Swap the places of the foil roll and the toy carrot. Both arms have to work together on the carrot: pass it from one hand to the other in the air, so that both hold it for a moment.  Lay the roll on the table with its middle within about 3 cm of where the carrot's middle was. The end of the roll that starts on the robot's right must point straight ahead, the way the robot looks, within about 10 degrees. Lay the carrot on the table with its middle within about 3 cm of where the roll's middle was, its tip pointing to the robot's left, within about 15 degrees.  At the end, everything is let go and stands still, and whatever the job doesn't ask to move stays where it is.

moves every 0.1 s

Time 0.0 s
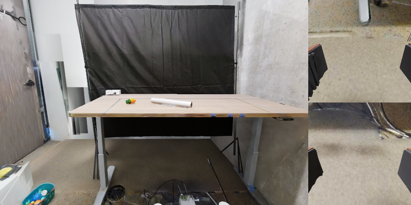C512 R615701385499566575600500501072e617658254 L382702383498566575600501502072e379657252 E500512

R492481500495505500500 L502479501495500500500 B500500498
R483466496490509500500 L505456503491500500500
R479456500491510501500 L507447508491500499500
R478457500491510502500 L507448507491500499500
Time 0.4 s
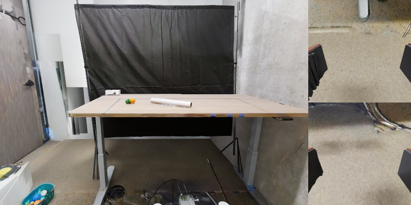C512 R609687384509576565599499487072e602658264 L384687383498577564600501503072e377656264 E500512

R478456501491509502500 L506446507491501500500
R478456501490509502500 L506447507491501499500
R478456502491510503500 L507447508492500499500
R478455502491510503500 L507447507491500500500
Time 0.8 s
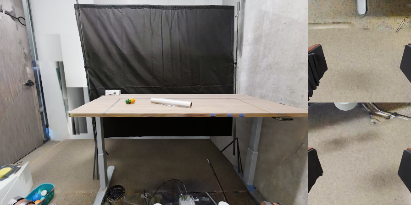C512 R601669384516585550596499471072e587650284 L386666385498586550600501502072e377649287 E500512

R478456501491509503500 L507447507491500499500
R478456501491509504500e484471546 L506447507491500499500
R478456501491510505500e489467546 L506447507491500500500
R480455501491510504500 L506447506491500500500e515460550
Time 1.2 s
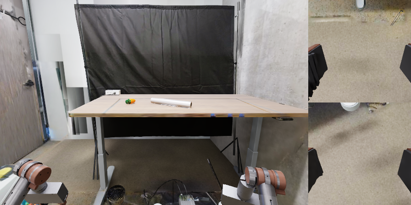C512 R592650383516593534590500456072e578636303 L389644386498593536600501502072e380634310 E500512

R480455501492509504500 L506448505490500499500e515456547
R478456501492509505500 L507447506491500499500
R479457500491509506500 L506447506491500499500
R479456500492509506500 L506447506491500499500
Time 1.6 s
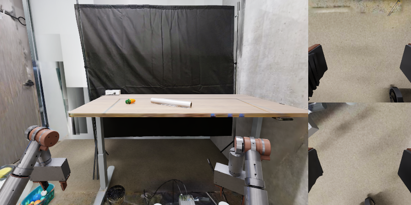C512 R583631383513597519582500443072e571618319 L391623388499598519600501502072e384613328 E500512

R479456500492510506500 L506447505491500499500
R479455500492509506500 L506448504490500500500
R479456500493509507500 L506448504490500500500e474435521
R479456500493510507500 L504447504491501500500
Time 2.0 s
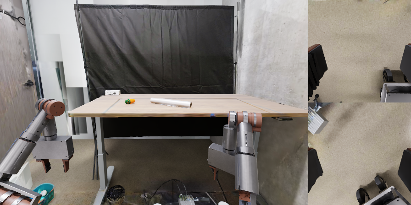C512 R575612383505600505571500430072e566597328 L394602389500600503600500502072e382589339 E500512

R484467500495507505500e485459507 L501461503495496500500
R489478500497503504500e487470502 L502473502500491500500
R490483498496503504500 L502478501500490500500
R491483499497504503500 L502478502500490500500
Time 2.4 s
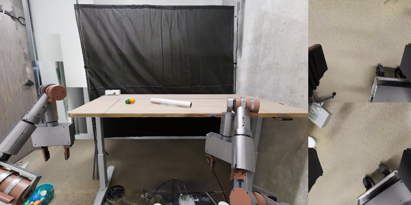C512 R570601383499600500565500424072e561583330 L396590390500600500599500515072e381575341 E500512

R491483499497504503500 L502478502501490500500
R491483499497504504500 L503478501501490500500
R491483499497503504500e490472497 L502478501500491500500
R491482499497503503500e489469495 L502477502500491500500e493474499
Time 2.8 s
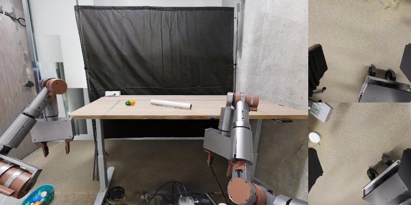C513 R566598388494600495560500420072e558577336 L396586397500600500596500530072e381570348 E500512

R490481499497503504500 L503477502500490500500e492474499
R491482498497504504500 L501477501500490500500
R491482498497504504500 L501477501501490500500
R491482499497504504500 L502477501501490500500
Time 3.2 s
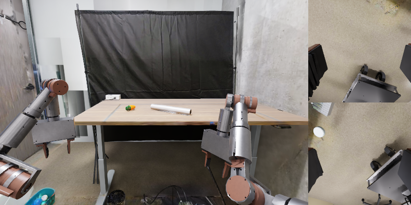C513 R561601385487599492554500416072e556576333 L395588394499600500589500545072e379571345 E500512

R491482499497504503500 L503477501500491500500e495475500
R491482499497503503500e494471497 L503477501500491499500e494473499
R491482499497503504500e494471497 L501477501500490500500
R490481498497504504500 L501477501500490500500
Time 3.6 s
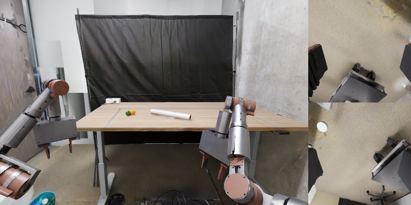C512 R558604385482598489549500413072e555575332 L397589395500600500581500559072e380572345 E500512

R491482498497504504500 L503477501500490500500
R491482499498503504500 L503477501500490500500
R492482499498504504495 L502477501500491500500e496475500
R491482498497504504495 L502478502500491500500e495475500
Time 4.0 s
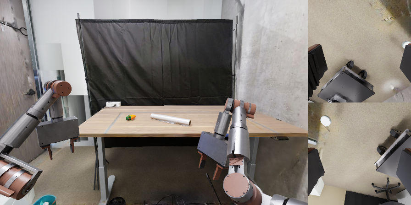C512 R555603384475596488543500410069e555573330 L400589395500600500571500570072e382571344 E500512

R491482498497503504500 L502477502500490500500
R491482499498504504500 L502476501501490500500
R491482499498504504500 L503477501501491500500
R491482499498504504500 L503478501500490500500
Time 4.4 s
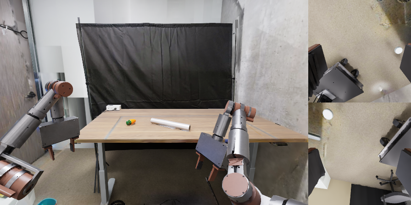C512 R553602385469594487537500407068e555570330 L401587395499600500559500581072e384568344 E500512

R492482499498504504500 L502477501500490500500e497474500
R491482498498503505500 L502477501500491499500e495474500
R491482498498504505500 L502477501500491500500
R492482499498504504500 L502477501500490500500
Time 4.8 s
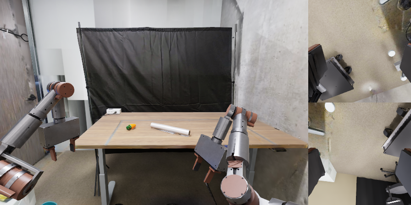C512 R550602382461591488531500405068e555570327 L403586394499600500546500589072e386567342 E500512

R491482499498503504500 L502477501500490500500
R491482499498504504500 L503477501500490500500
R491482499499504504500e500488499 L503477502500490500500
R491482498499503504500e501491499 L502477502501491500500e496475500
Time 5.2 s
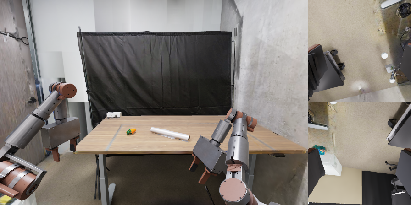C511 R543607384455589489525501403068e551575327 L402590395499600500531501595072e385570343 E500512

R493483498498504504500 L503477501501491499500e494475500
R492482499498504504500 L501477501500490500500
R491482499499504504500 L502477501500490500500
R491482499499504505500e500491497 L503477501500490500500
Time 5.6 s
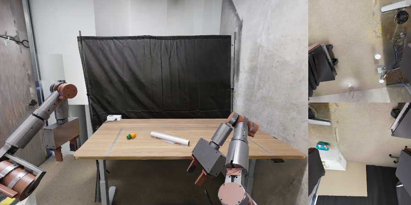C512 R542610382450586490520500402068e552579324 L403593392499600500516500599072e387573339 E500512

R491483498499503505495e502493498 L503477501500490500500
R493484498499503504495 L503477501500491500500e496474500
R492483499499504504500 L502477501500491500500e495474500
R491482499499504504500 L501477501500490500500
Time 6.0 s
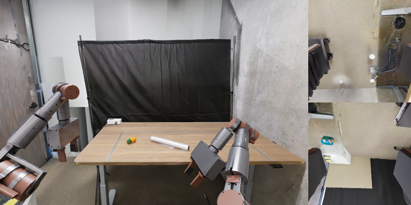C512 R536613383442582494511500401064e549584323 L403594397499600500501500600072e385573343 E500512

R491482498499504504500e502493497 L503477502501490499500
R491482498499504504500e503497497 L503477502500491500500
R493484498499503504500 L503477501500491500500
R492483498499503504500 L502477501501490500500e497475500
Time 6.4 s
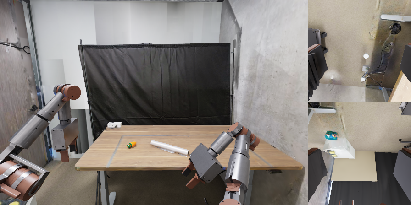C512 R531613387437578497505500400064e547589326 L404593401500600500485500599072e386572347 E500512

R492482499499504504500 L502477501500490500500e496475500
R491482499500504505500e502495495 L502477501500490500500
R495490498500502503500e504503497 L502486501500495499500
R500501497 L501495500
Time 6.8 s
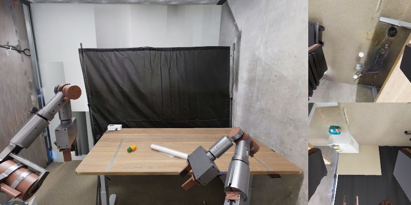C512 R529615384433574501500501400064e548594321 L405594398500600500474499596072e387572344 E500512

R500502499
hold
R499501498
R500501498
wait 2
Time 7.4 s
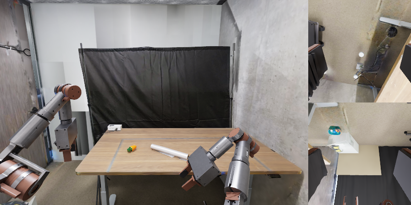C512 R529615384433574500500500400064e548594321 L405594398500600500474500596072e387572344 E502514

hold
E571643
E571643
E526597
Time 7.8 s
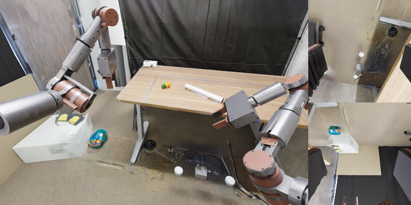C536 R566610366435574516476500403064e570589300 L449589409500600500497500600072e419567360 E514535

E502526
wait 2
B504498500
B509497500
B514495500
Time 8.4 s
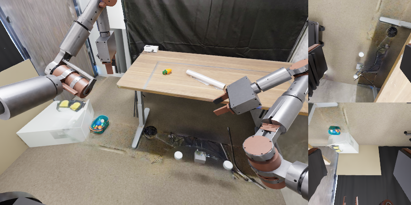C540 R566605365435574517475500403064e569583299 L449584409500600500498500600072e418562361 E514540

B517494500
B518493500
B518492500
B518492500
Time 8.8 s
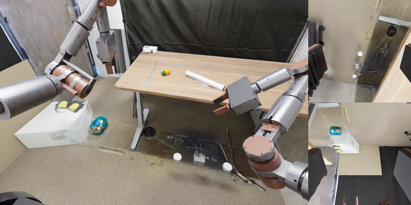C540 R567607367435574517474500403064e569585301 L451585413500600500499500600072e420564365 E514540

B518492500
B518492500
B518493500
B518493500
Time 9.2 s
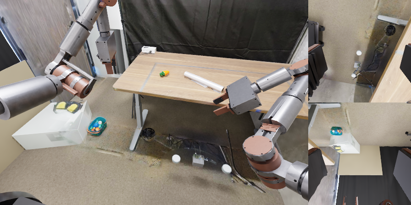C540 R567606368435574517475500403064e570584302 L450584413500600500498500600072e419562364 E514540

B518493500
B518492500
B518492500
B518492500
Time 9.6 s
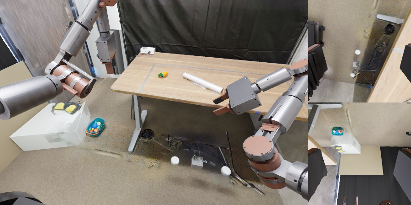C540 R565610364435574516476500403064e568588298 L449588408500600500498500600072e418566359 E514540

B518492500
B518493500
B518493500
B518493500
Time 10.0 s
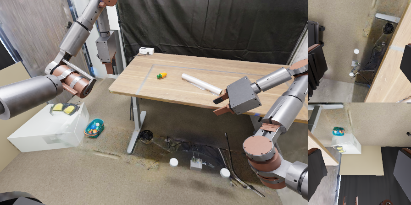C540 R567605366435574517474500403064e569583301 L450584412500600500499500600072e419562364 E514540

B517492500
B517492500
B517492500
B518493500
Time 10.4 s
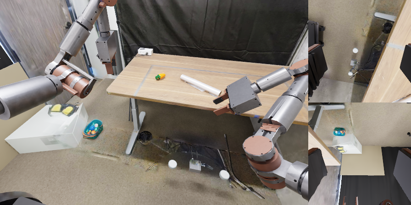C541 R565607363435574517475500403064e567585298 L448586408500600500498500600072e417564359 E514540

B518493500
B518493500
B518492500
B518492500
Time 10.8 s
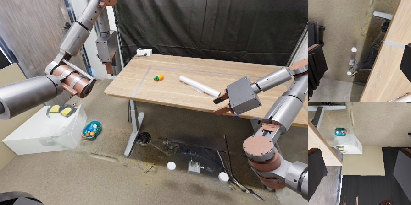C540 R566607369435574516476500403064e568585303 L449586413500600500498500600072e418564365 E514540

B518492500
B518492500
B518493500
B518493500
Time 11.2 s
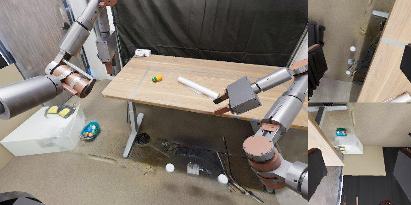C540 R563606365435574517475500403064e566584300 L447585410500600500498500600072e416563362 E514540

B518493500
B518492500
B518492500
B518492500
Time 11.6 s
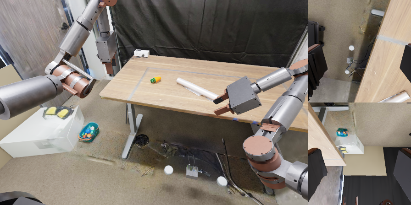C541 R569611367435574517475500403064e571589302 L452589412500600500498500600072e421567364 E514540

B518492500
B518493500
B518493500
B518493500
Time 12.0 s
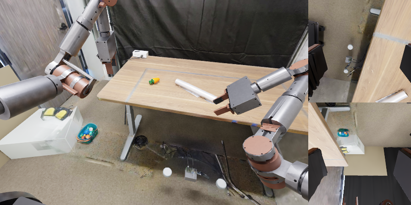C540 R566607366435574517474500403064e568585301 L449585412500600500499500600072e418563364 E514540

B518492500
B518492500
B518492500
B518492500
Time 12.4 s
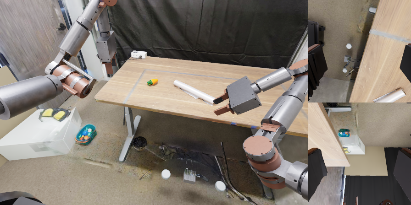C540 R567603368435574516476500403064e570581302 L450581412500600500498500600072e419560363 E514540

B518493500
B517493500
B518493500
B518493500
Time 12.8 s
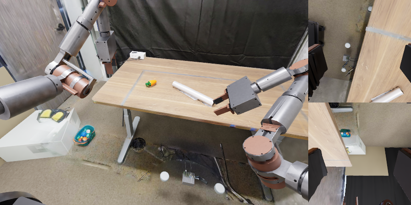C540 R565605373435574517474500403064e566583307 L448583419500600500499500600072e417561371 E514540

B518492500
B518492500
B518492500
B518492500
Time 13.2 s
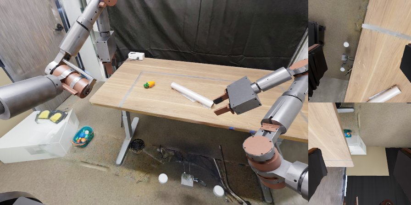C540 R563604368435574517475500403064e565582303 L446583413500600500498500600072e415561365 E514540

B518493500
B518493500
B518493500
B518492500
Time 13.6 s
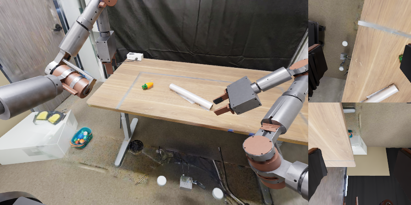C540 R565606367435574517475500403064e567585301 L449585412500600500499500600072e418563364 E514540

B518492500
B518492500
B518492500
B518493500
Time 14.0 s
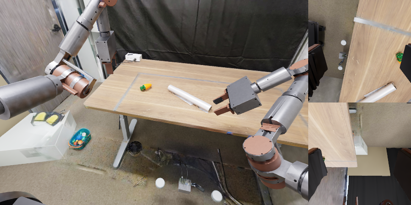C541 R567610366435574517475500403064e569588300 L450588411500600500498500600072e419566362 E514540

B517493500
B517493500
B518492500
B518492500
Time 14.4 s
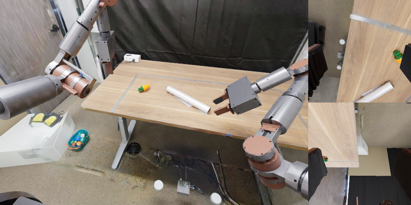C540 R566605369435574518474500403064e568584303 L450584415500600500499500600072e418562367 E514540

B518492500
B518492500
B518493500
B518493500
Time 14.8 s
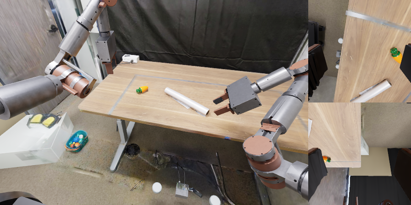C540 R569609368435574517475500403064e572587302 L453588414500600500499500600072e422566365 E514540

B518493500
B518492500
B518492500
B518492500
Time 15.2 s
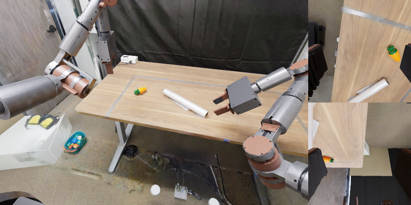C541 R566605367435574516476500403064e569584301 L449584411500600500498500600072e419562362 E514540

B518492500
B518493500
B518493500
B518493500
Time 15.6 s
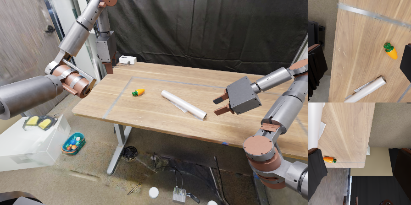C541 R566604366435574517475500403064e568582301 L449582411500600500498500600072e418560363 E514540

B518492500
B518492500
B518492500
B518492500
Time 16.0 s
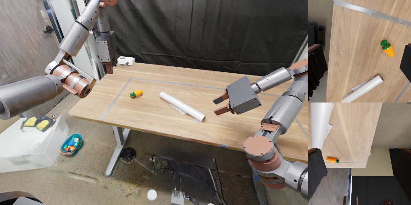C540 R566606370435574516476500403064e569584304 L449584414500600500498500600072e419562365 E514540

B518493500
B518493500
B518493500
B518492500
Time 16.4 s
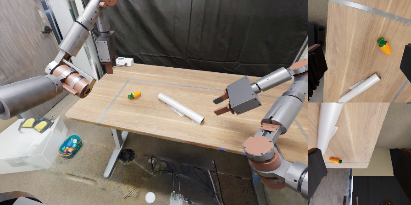C540 R568605368435574517475500403064e570583302 L452583413500600500499500600072e421562365 E514540

B517492500
B517492500
B517493500
B518493500
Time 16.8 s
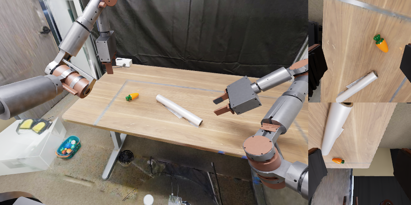C541 R564608367435574516476500403064e566587301 L447587411500600500498500600072e416565363 E514540

B518493500
B518492500
B518492500
B518492500
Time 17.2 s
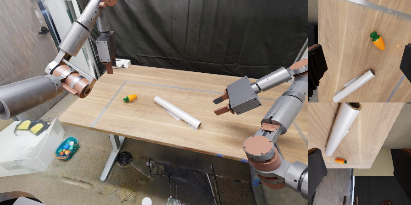C540 R564608368435574517475500403064e567586302 L448587413500600500499500600072e417565364 E514540

B518492500
B518493500
B518493500
B518493500
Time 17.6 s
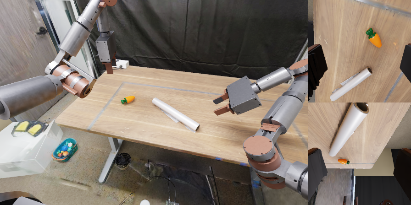C540 R567607366435574517475500403064e569585301 L450585411500600500498500600072e419564363 E514540

B518492500
B518492500
B518492500
B518492500
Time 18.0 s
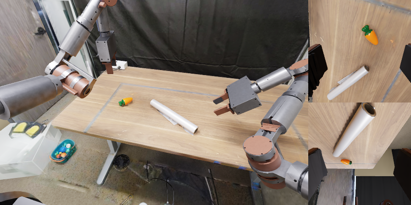C540 R566606367435574517475500403064e569584301 L450585412500600500498500600072e419563363 E514540

B518493500
B518493500
B518493500
B518492500
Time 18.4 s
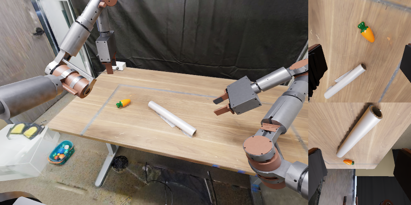C540 R568607372435574516476500403064e571586307 L451586416500600500498500600072e421564367 E514540

B518492500
B518492500
B518492500
B518493500
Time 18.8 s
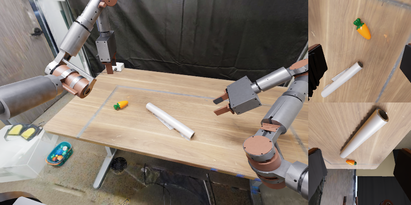C540 R566605369435574517475500403064e569584303 L449584413500600500498500600072e418562365 E514540

B518493500
B518493500
B518492500
B518492500
